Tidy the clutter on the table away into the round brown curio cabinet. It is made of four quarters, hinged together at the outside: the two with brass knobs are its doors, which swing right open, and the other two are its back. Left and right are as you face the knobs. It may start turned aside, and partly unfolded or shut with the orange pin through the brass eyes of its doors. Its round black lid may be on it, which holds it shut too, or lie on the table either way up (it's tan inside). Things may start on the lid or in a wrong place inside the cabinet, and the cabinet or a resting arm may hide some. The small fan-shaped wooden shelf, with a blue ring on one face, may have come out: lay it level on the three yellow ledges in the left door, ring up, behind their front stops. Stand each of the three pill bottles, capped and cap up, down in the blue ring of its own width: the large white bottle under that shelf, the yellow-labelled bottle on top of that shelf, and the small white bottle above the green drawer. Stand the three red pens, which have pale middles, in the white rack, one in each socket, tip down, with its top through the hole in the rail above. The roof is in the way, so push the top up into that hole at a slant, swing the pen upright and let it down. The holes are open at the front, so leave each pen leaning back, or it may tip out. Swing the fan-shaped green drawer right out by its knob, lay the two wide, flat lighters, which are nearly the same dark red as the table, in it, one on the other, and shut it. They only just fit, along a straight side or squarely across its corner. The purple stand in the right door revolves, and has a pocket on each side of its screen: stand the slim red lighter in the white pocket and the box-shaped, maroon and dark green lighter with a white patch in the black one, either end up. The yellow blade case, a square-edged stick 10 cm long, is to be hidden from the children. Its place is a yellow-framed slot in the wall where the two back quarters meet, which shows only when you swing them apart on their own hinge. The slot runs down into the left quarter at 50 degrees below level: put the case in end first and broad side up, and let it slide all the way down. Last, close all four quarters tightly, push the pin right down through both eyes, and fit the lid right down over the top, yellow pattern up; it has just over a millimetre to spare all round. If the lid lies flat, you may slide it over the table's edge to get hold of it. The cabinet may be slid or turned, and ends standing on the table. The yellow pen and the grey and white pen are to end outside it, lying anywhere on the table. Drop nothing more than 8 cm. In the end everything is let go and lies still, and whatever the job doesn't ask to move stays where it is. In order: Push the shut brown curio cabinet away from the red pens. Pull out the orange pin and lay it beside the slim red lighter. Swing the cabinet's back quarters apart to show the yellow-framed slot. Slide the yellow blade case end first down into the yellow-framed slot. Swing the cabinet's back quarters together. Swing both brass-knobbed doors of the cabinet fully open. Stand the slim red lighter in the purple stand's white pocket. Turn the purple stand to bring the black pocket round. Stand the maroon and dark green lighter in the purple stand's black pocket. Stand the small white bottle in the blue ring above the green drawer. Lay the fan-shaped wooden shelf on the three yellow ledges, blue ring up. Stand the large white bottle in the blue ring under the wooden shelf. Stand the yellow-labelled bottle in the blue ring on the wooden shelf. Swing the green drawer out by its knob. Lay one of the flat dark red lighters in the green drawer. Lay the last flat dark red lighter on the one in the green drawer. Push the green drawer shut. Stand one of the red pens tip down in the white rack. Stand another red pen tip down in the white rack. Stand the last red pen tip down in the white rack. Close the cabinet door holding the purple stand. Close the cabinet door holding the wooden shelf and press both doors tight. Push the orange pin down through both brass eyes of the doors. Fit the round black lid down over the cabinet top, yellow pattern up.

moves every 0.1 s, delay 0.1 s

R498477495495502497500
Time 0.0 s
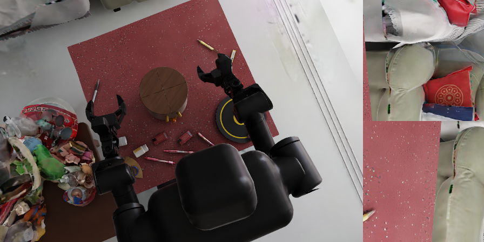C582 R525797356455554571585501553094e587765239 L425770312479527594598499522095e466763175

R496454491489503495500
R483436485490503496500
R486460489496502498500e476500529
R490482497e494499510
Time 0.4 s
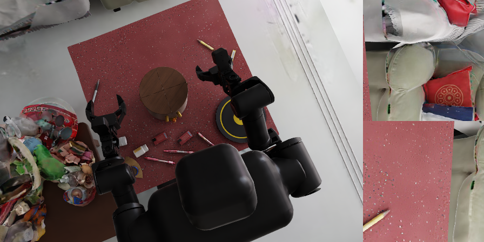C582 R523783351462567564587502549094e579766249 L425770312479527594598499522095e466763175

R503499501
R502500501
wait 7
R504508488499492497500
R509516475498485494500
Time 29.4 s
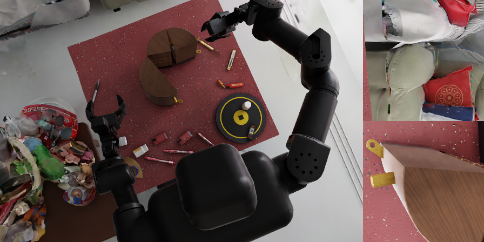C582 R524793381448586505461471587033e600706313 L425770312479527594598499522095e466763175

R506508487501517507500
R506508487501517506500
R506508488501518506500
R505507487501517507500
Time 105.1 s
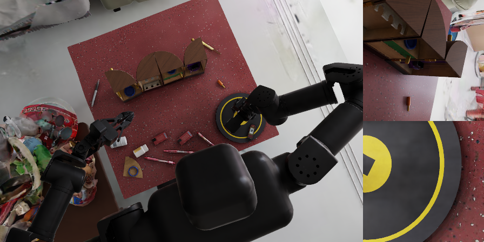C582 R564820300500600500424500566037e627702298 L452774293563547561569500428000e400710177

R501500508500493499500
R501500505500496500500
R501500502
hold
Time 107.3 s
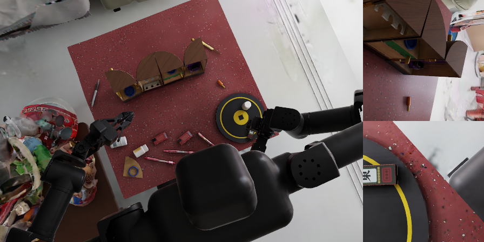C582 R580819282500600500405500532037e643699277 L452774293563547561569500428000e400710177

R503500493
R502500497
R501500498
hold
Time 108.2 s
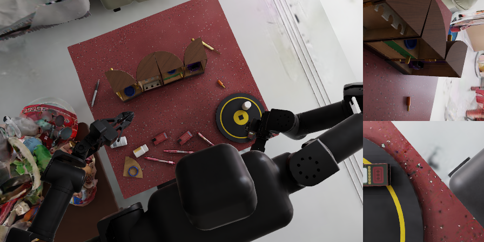C582 R579827281500600501405500530037e637701286 L452774293563547561569500428000e400710177

R502521498
R501514499
R500507500500501500471
R500502500500500500471
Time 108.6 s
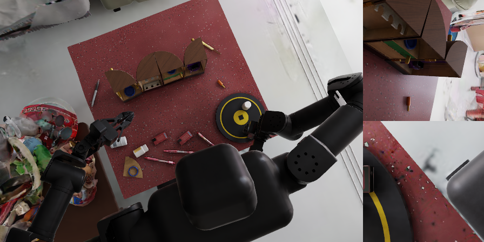C582 R580834280500600500405500530034e631705293 L452774293563547561569500428000e400710177

R502500499500500500478
R501499499500500500486
R501499500500500500486
R500499500500500500486
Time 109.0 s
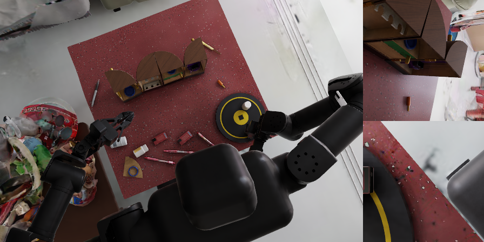C582 R580834280500600500405500530023e632705291 L452774293563547561569500428000e400710177

R498477501500501501490
R497454503500502502490
R488462510500508509490
R481480517501513514490
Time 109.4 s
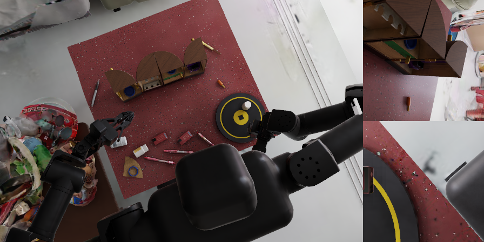C582 R580823280498600499405498533023e640700282 L452774293563547561569500428000e400710177

R482491520501514514490
R483494521501513514490
R484495521501513514490
R485495520501514513490
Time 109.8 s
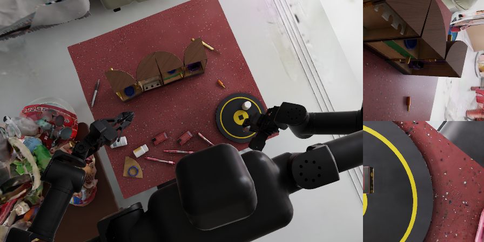C582 R572819287477597502416480550023e646699271 L452774293563547561569500428000e400710177

R485495519500513513490
R484495519500513514490
R485495520501514514490
R486495518500513513490
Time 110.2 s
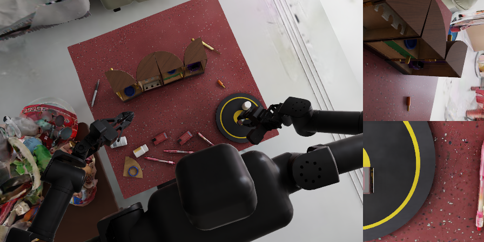C582 R565817294459591508433464565023e646699269 L452774293563547561569500428000e400710177

R486496517500513513490
R484496518500513513490
R485496516500513513490
R485496517500512514490
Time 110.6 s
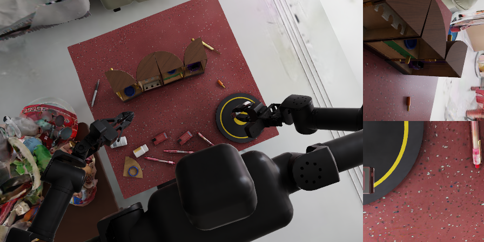C582 R558815301444581518455453576023e645699273 L452774293563547561569500428000e400710177

R486497516500512513490
R487498515499513512490
R486498513499513513490
R485498515500512513490
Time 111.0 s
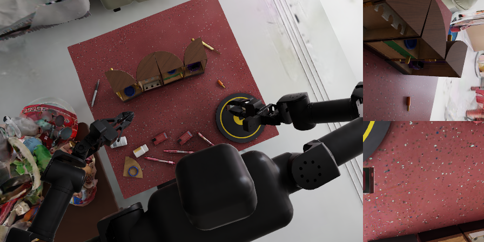C582 R551812309433568530482446582023e639700283 L452774293563547561569500428000e400710177

R485498515499512513490e485513518
R485497515499512514490e486516514
R486497515500513514490
R485498515500513513490
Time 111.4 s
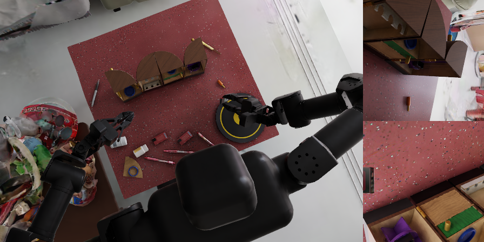C582 R545810316427554543508445583023e633704291 L452774293563547561569500428000e400710177

R484498515499513513490
R484497516499512514490
R485497516500512514490
R485497516500513513490
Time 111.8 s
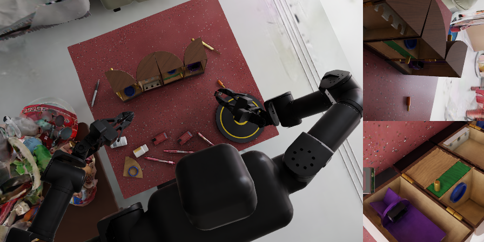C582 R538808323427539556534450580023e625712296 L452774293563547561569500428000e400710177

R484497515500513513490
R484496516500513514490
R485497516499513514490
R484497517499513514490
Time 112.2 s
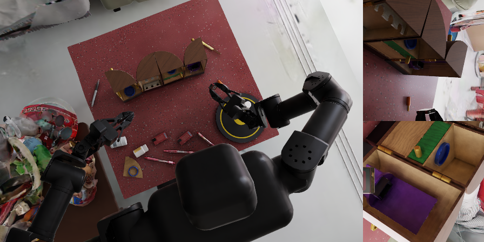C582 R532806329433526570558459571023e617722298 L452774293563547561569500428000e400710177

R484496517500513514490
R484496517500514514490e481529492
R485497516500514514490e481529489
R486497517500514514490
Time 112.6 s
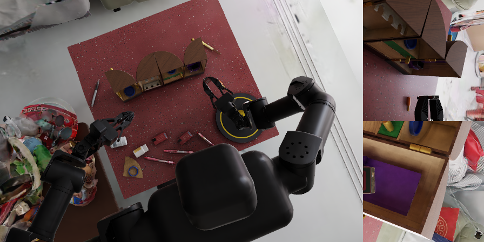C582 R526804336443513581577473558023e608733296 L452774293563547561569500428000e400710177

R487497516500512513490
R489497513500510511490
R492498511500509508490
R495499507500505505490e496511490
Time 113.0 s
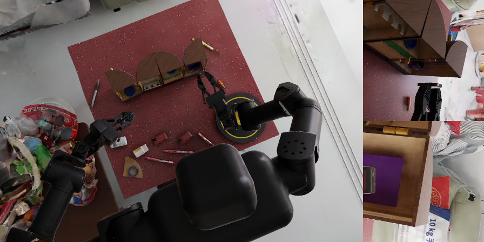C582 R520802342455505589589488545023e600742293 L452774293563547561569500428000e400710177

R496499505500504504490e499510489
R499500506499505504490
R495498506499505505490
R496498506500505505490
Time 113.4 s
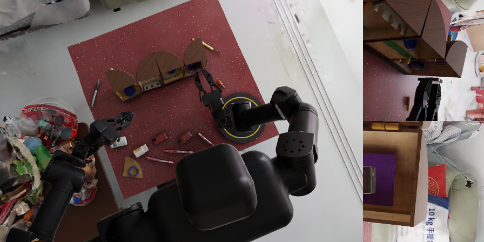C582 R518802344461502592592494539023e597746290 L452774293563547561569500428000e400710177

R496499506500505505490
R496500506500505504490e493511489
R498500504500503503490e499509489
hold
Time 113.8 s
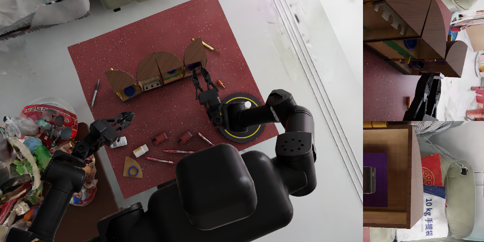C582 R516801346466500594594499534023e594749288 L452774293563547561569500428000e400710177

hold
hold
hold
R498501508498501506490
R496502517496501513490
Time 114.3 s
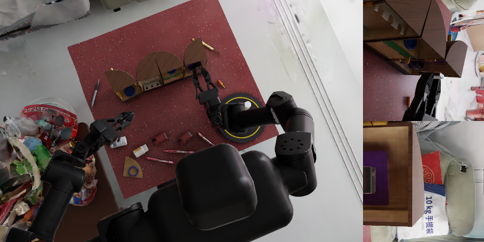C582 R516801347467500594594502533023e594750286 L452774293563547561569500428000e400710177

R498502513497501509490
R500503511498501506490
R499504512497501508490
R499503511497501507490
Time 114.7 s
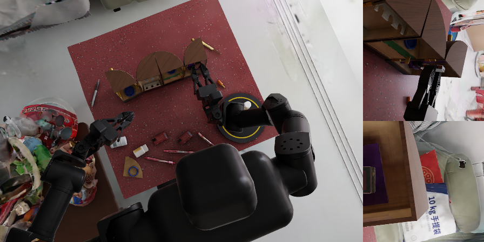C582 R515802352467500594593516532023e590753284 L452774293563547561569500428000e400710177

R500504506499501503490
R501505502
R501505500
R503503501500500498490
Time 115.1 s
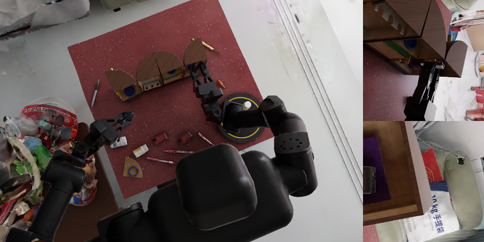C582 R515803354468500595593521532023e587754282 L452774293563547561569500428000e400710177

R501503501501500494490
R499503500503500491490
R496503500504500490490
R496504499504500488490
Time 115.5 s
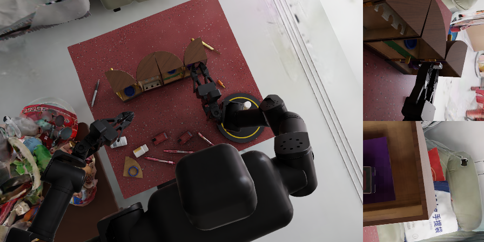C582 R515805354468500595594511532023e587754283 L452774293563547561569500428000e400710177

R495504499503500490490
R497501500501500495490e502500499
Re502501497
hold
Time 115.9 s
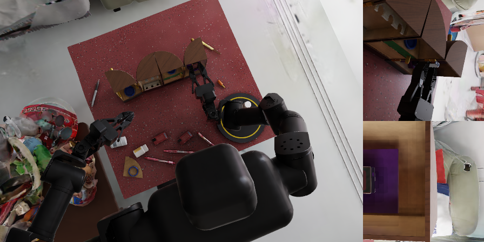C582 R513806354468500595595500532023e587753284 L452774293563547561569500428000e400710177

hold
hold
R500500500500500500514
R500500500500500500508
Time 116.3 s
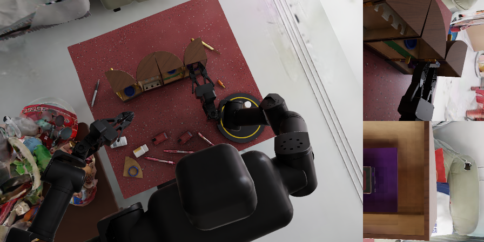C582 R513806354468501595595500532024e588753284 L452774293563547561569500428000e400710177

R500500500500500500506
hold
hold
hold
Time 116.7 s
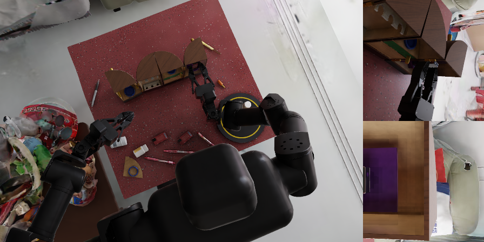C582 R513806354468501595595500532030e588753284 L452774293563547561569500428000e400710177

R503500490
R507500480
R509502474
R510501473
R517496474499502500518
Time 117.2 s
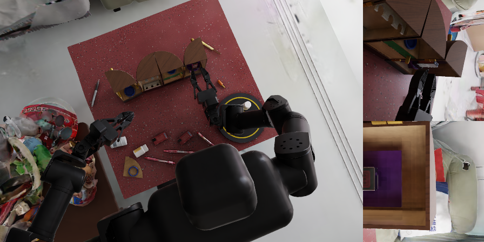C582 R516805346468500595595500532030e592753283 L452774293563547561569500428000e400710177

R524491475498503500518e531495491
R524489477497503500514e535494488
R528491478497504500505
R528491478497504500500
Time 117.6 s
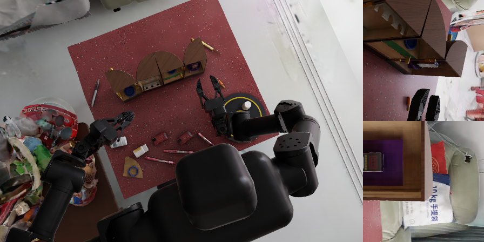C582 R525802337472502596596500528047e603751280 L452774293563547561569500428000e400710177

R529493478497504500500
R516497485498502500500e520499481
R516502484498502499500e519502475
R527503481497505500500
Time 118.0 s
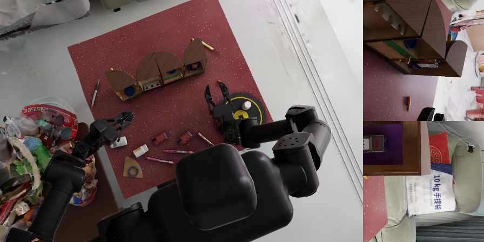C582 R534800330475505597597500525047e612749275 L452774293563547561569500428000e400710177

R532505478497505500500
R518503486498503500500
R517506486498503499500e513501476
R523507481498503500500e515501469
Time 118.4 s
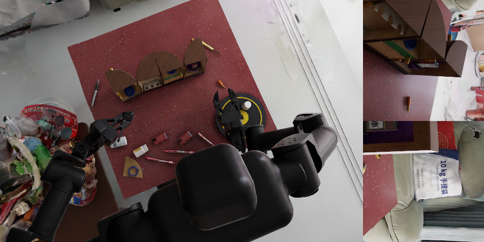C582 R544801323480508598598501520047e617748269 L452774293563547561569500428000e400710177

R533512476496505499500
R520507487498503499500
R517508487498503500500
R523512483498504500500e507501472
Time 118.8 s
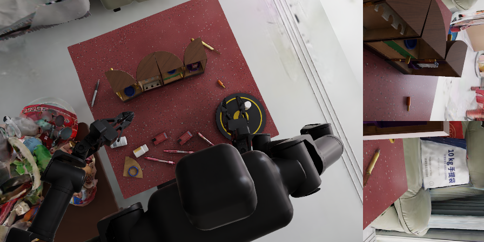C582 R553804316485511598599500515047e622748260 L452774293563547561569500428000e400710177

R527517478497504499500e508502465
R520512486498503499500
R517513489499503500500
R520517485499503500500
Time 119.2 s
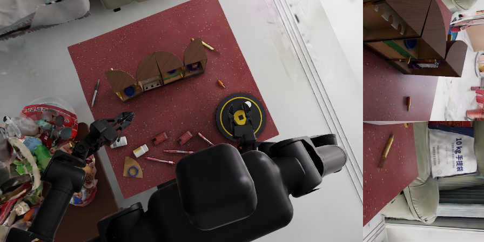C582 R561809310489513598599500511047e624748251 L452774293563547561569500428000e400710177

R523522481497503499500e498504470
R516515488498502499500e499502471
R516512490499504499500
R514511492
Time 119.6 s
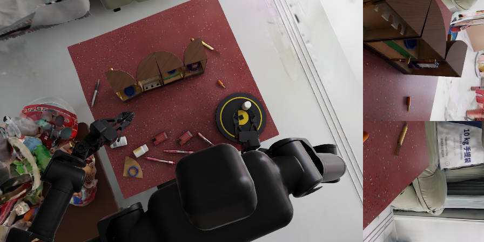C582 R568815304492516598600500508047e623749243 L452774293563547561569500428000e400710177

R512512491499502500500
R510510493e496502484
R507509494499501500500e497501483
R509507494
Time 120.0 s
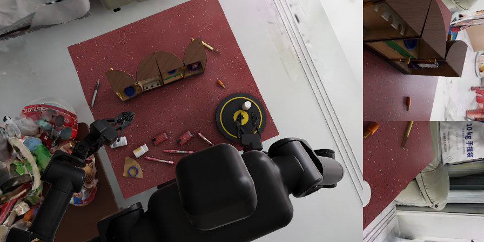C582 R572819302494516598600500506047e622751239 L452774293563547561569500428000e400710177

R506505496499502499500
R505505497
R505506496
R505506496e496502490
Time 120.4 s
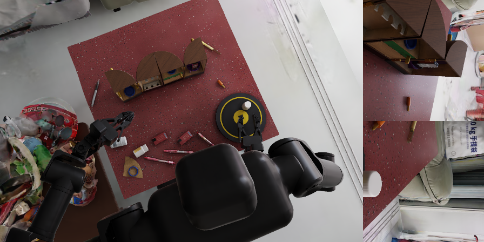C582 R574821300495517598600499505047e621751236 L452774293563547561569500428000e400710177

R503504498e497501491
R503501499
hold
hold
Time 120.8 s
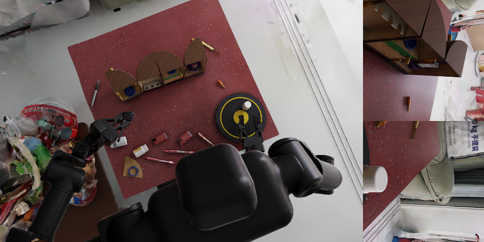C582 R575822299496517598600499505047e620751234 L452774293563547561569500428000e400710177

hold
R499508513
R499515526
R498510521
R498506518
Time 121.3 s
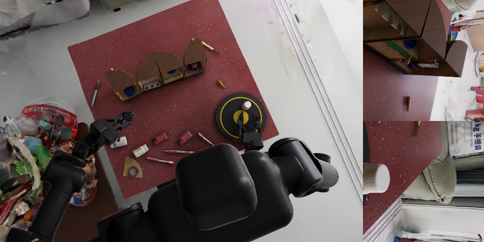C582 R575825305496517598600499504047e617753236 L452774293563547561569500428000e400710177

R498508521
R498505521
R498503514
R499502506500500500469
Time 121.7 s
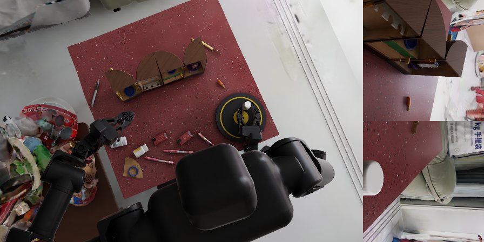C582 R575828312496517598600499504047e615755239 L452774293563547561569500428000e400710177

R499501502500500500469
R499500500500500500476
R499500500500500500484
R499501500500500500484
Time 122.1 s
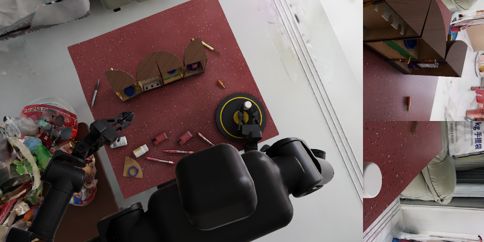C582 R575828313496517598600499504033e616755240 L452774293563547561569500428000e400710177

R499501500500500500484
R495477501
R492454502
R479459506500497501490
R467478507500496502490
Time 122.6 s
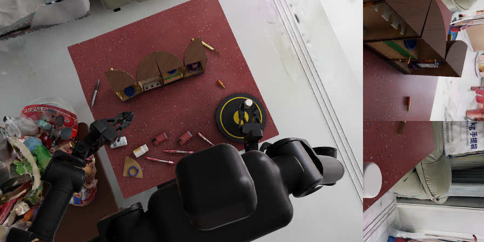C582 R572818314496517598600498505033e622750242 L452774293563547561569500428000e400710177

R464486509500496502490e497502500
R476490507e498502498
R477491507500498501490
R470493508500496500490
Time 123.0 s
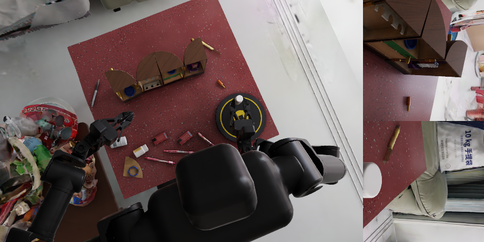C582 R561812317491518598600499509033e623749243 L452774293563547561569500428000e400710177

R463490511501496501490
R474493507
R473493507500497501490
R468493508500496500490
